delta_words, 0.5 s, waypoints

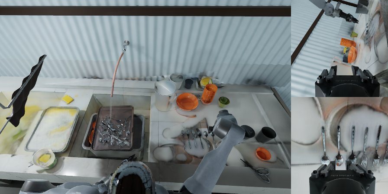R 517 1166 598, 0 99 16, -100 -1 5, 26. L -96 1088 379, 70 1 72, 18 96 -19, 41. Camera 1296, -1 76 65, 100 2 0

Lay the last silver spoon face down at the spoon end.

R left 3 up 4 away 3 tipaway 0 open 1 L right 0 tipaway 0 open 1
